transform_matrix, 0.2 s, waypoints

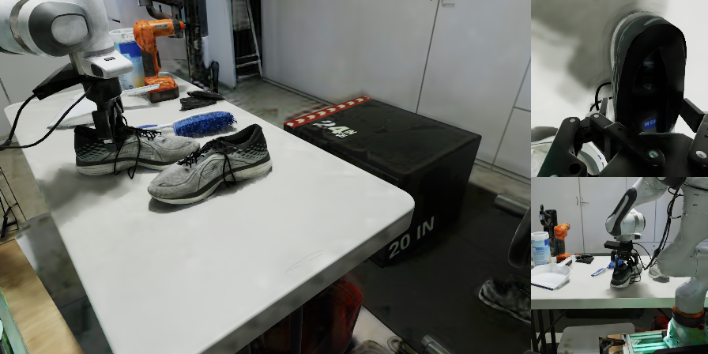R 405 193 63, 0 0 -100, 59 81 0, 89. Camera 136 -601 449, 57 61 -54, 72 -69 -3
matrix: -0.807 0.590 0.000 0.405 0.590 0.807 -0.004 0.193 -0.003 -0.003 -1.000 0.063; gripper: 0.089

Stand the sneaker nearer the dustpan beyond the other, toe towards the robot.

matrix: -0.808 0.589 -0.001 0.407 0.589 0.808 -0.001 0.195 0.000 -0.002 -1.000 0.065
